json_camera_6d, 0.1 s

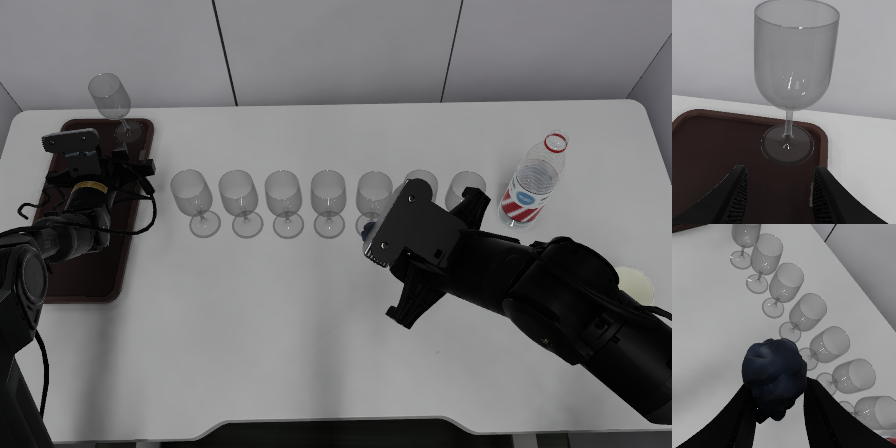R 65 20 600, -42 -14 90, 55 -82 13, 24. L -374 -122 955, -12 -61 78, 99 -12 6, 35. Camera 866, 0 -47 -88
{"right": {"position": [0.065, 0.020, 0.600], "rotation": [-0.719, -0.553, -0.421, 0.553, -0.822, 0.134], "gripper": 0.024}, "left": {"position": [-0.374, -0.122, 0.955], "rotation": [-0.061, -0.784, -0.617, 0.991, -0.121, 0.055], "gripper": 0.035}}

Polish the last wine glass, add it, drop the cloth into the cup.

{"right": {"position": [0.065, 0.020, 0.600], "rotation": [-0.719, -0.554, -0.420, 0.554, -0.821, 0.135], "gripper": 0.000}, "left": {"position": [-0.371, -0.126, 0.964], "rotation": [-0.056, -0.792, -0.609, 0.992, -0.113, 0.055], "gripper": 0.036}}
